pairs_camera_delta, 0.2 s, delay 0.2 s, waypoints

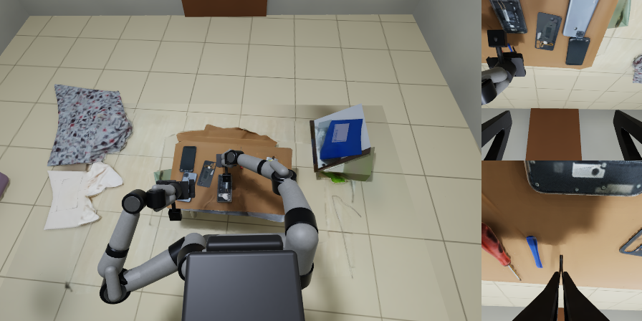R -68 4 1348, 3 6 100, -100 4 3, 4. L -235 97 982, 1 -11 99, -100 3 1, 89. Camera 1226, -2 -49 -87

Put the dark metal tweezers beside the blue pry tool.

R: position x=-19 y=+5 z=+13 rotation rx=-0.5 ry=-1.0 rz=-0.2 grip=-4
